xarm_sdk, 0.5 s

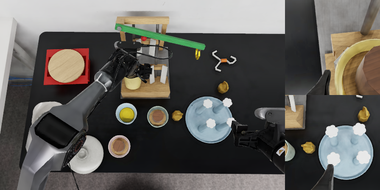R 228 -289 297, 55 3 -83, -2 -100 -5, 83. L 462 21 103, 26 -10 -96, -12 -99 7, 85. Camera 149 -6 859, 28 -1 -96, -2 -100 0
right.set_servo_cartesian([228.1, -288.9, 297.4, -176.5, -33.6, -3.1])
right.set_gripper_position(699)
left.set_servo_cartesian([461.6, 20.9, 103.4, 175.8, -15.4, -5.5])
left.set_gripper_position(719)

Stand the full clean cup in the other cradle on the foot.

right.set_servo_cartesian([229.2, -220.4, 245.9, -169.7, -37.9, 3.7])
right.set_gripper_position(750)
left.set_servo_cartesian([453.2, 26.1, 129.1, 175.6, -14.9, -5.4])
left.set_gripper_position(726)
